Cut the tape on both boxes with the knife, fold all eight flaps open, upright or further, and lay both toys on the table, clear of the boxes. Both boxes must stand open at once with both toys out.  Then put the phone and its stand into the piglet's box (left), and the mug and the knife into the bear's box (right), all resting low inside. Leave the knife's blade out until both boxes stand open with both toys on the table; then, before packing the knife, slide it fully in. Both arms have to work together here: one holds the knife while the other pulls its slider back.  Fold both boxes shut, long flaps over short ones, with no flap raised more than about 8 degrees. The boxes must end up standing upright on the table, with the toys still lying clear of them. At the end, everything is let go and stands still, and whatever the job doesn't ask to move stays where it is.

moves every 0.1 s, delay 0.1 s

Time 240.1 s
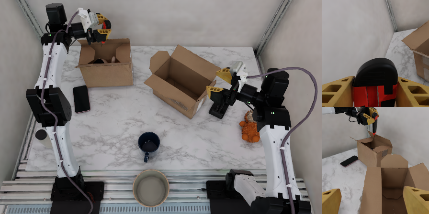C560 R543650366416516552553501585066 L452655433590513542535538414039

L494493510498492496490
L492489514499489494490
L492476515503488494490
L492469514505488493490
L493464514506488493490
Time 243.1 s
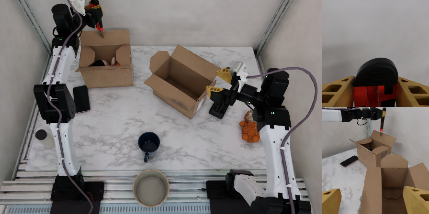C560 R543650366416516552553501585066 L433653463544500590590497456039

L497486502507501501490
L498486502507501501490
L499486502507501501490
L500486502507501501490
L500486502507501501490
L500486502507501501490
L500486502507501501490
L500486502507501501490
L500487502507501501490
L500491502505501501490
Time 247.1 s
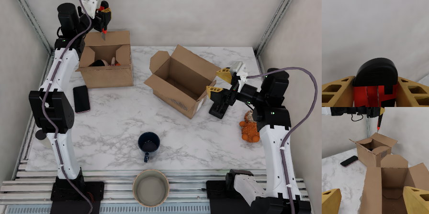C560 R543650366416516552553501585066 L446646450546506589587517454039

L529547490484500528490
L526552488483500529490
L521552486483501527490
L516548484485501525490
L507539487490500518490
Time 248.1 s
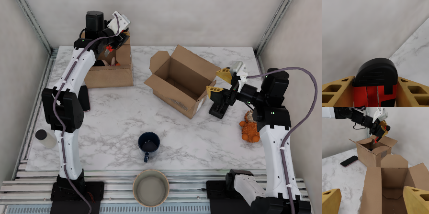C560 R543650366416516552553501585066 L460673446541543580571539442039

L480494492505499500490
L484489489505500500490
L491482487506501499490
L494477487506502499490
L495474487507502498490
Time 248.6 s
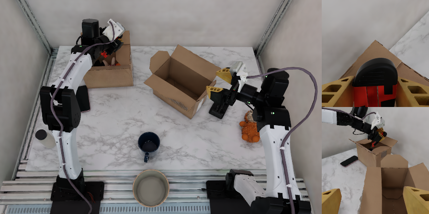C560 R543650366416516552553501585066 L453682447538545581572540443039

L495474487506502498490
L494477486505501499490
L495477487505501499490
L499479486503501499490
L502479487502500499490
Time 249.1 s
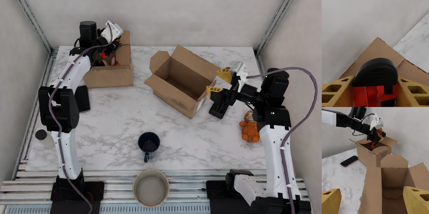C560 R543650366416516552553501585066 L451683447539543581572540444039

L503478487
L503478487
L502478487
L501478487
L500479488
L500482489
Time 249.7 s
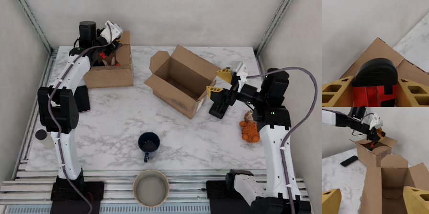C560 R543650366416516552553501585066 L451682446539543582572541444039

L500485490
L500486490
L500486490
L500485490
L500485491
L500484491
L500484491
L500484491
L501484491
L501485490
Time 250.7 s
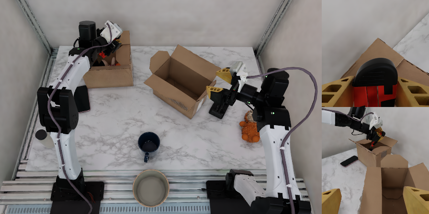C560 R543650366416516552553501585066 L451682446539543582572541444039

L500486491
L500490492
L500493494
L501493494
L500493494
L500493494
L500493494
L500493494
L501493494
L500493494
L494493492
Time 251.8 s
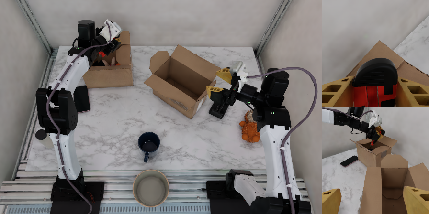C560 R543650366416516552553501585066 L451679445539541582572542445039

L487494491500501500490
L484495491
L482495492
L483496492499501500490
L486498491498502500490
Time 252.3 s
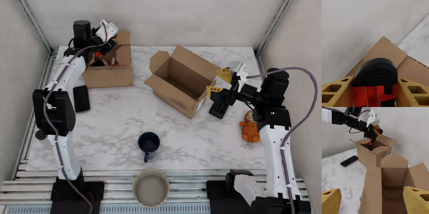C560 R543650366416516552553501585066 L447679444539541582573541445039

L491489492
L491480493500501501490
L491475494
L492469495
L491469495
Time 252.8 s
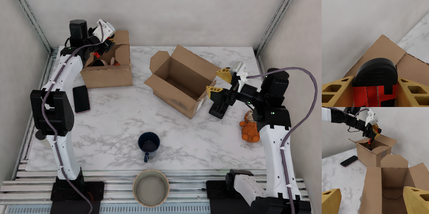C560 R543650366416516552553501585066 L445677443540542581572540444039

L490472494500500501490
L489476493
L488478493498501501490
L487480493
L487482493
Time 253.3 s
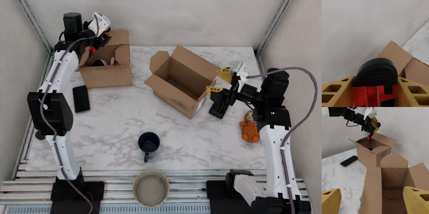C560 R543650366416516552553501585066 L442669443539541583573541445039

L486486493497502500490
L486488493497502500490
L486491493496502500490
L485493493496502500490
L484498494496502501490
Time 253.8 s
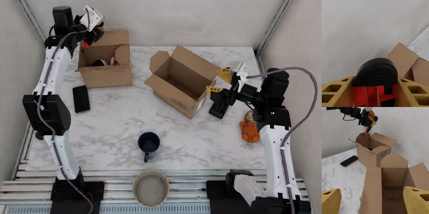C560 R543650366416516552553501585066 L436661442539540583573542446039

L483503494496502501490
L483509494495502500490
L483513493495502500490
L483509494497502500490
L484507495499502500490
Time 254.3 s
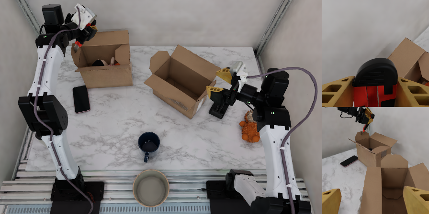C560 R543650366416516552553501585066 L429660441538540583573542446039

L490507495
L495507495
L500502496
L501501496
L512499497498501500490
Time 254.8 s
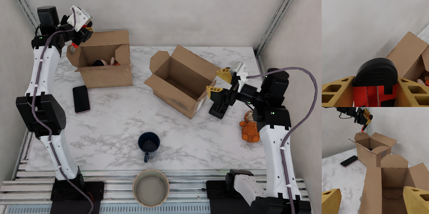C560 R543650366416516552553501585066 L426661441538541583573541446039

L523499499496500499490
L528494499496500499490
L530489500496499499490
L524484501495499499490
L515486502494497499490
L504499504493497499490
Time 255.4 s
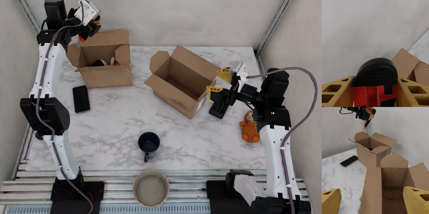C560 R543650366416516552553501585066 L436650440541536584571546446039

L497519504490497499490
L496534506488497499490
L497537507488497499490
L498533508489498499490
L498532507490498499490
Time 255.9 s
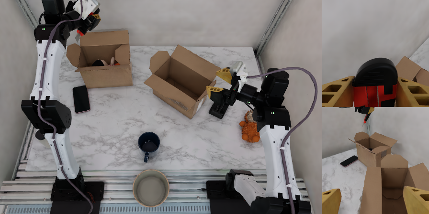C560 R543650366416516552553501585066 L437644440540535585571547447039

L498532507490498499490
L499529507491498499490
L499529507491498499490
L498529507491498499490
L498529507491498499490
L498529507491498499490
L499529507491498499490
L499529507491498499490
L499527506491498499490
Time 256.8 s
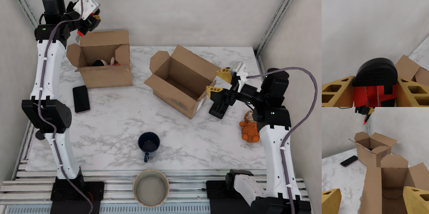C560 R543650366416516552553501585066 L437645440540536584571546447039

L498523505492498499490
L498520504493498499490
L498517504494498499490
L499516504495498499490
L499516504495498499490
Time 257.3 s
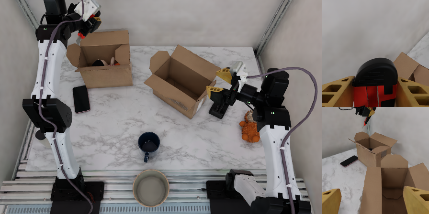C560 R543650366416516552553501585066 L437648440540538583571544446039

L498516504495498499490
L498516504495498499490
L498516504495498499490
L499516504495498499490
L499516504495498499490
L499516504495499499490
L499515504495499499490
L499515504495499499490
L500515504495499499490
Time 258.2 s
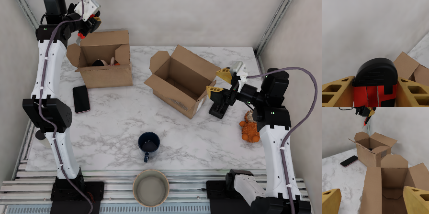C560 R543650366416516552553501585066 L436648440539538584572544446039

L500514503495499499490
L499512503496499499490
L499512503496499499490
L500511503496499499490
L497511506495492495490
L493510509495485490490
L488512511494480486490
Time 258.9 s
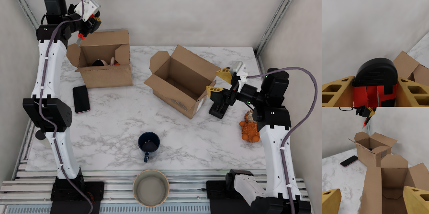C560 R543650366416516552553501585066 L436650441537540584575541447039

L486508511495478484490
L485494508500476483490
L484484507503476483490
L483481504505475482490
L483474501507475482490
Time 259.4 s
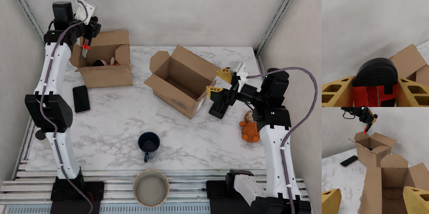C560 R543650366416516552553501585066 L430662445523545586591521465039

L482469499509475482490
L482466498511475482490
L482466497512476481490
L481468496512476481490
L481469495513476480490
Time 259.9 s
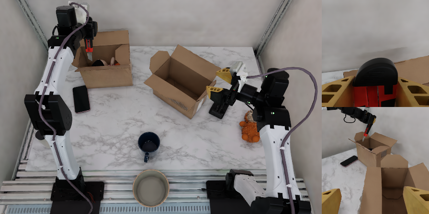C560 R543650366416516552553501585066 L424664445505543590600502493039

L481469494514476480490
L482469492515476480490
L482467492516477480490
L482466490517477480490
L481466489517477480490
